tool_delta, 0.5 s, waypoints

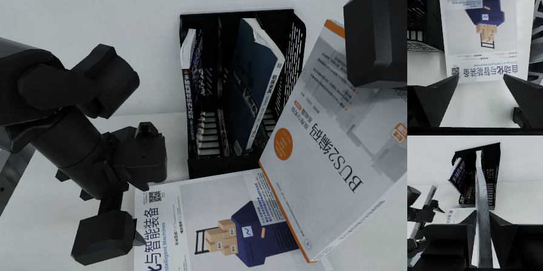R 165 146 229, -29 71 64, 96 21 20, 13. L -104 344 196, 30 95 -1, 10 -4 -99, 86. Camera 470, -2 70 72, 100 3 0

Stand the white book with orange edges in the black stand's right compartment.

R514509495494501493487 L495501492500500501500
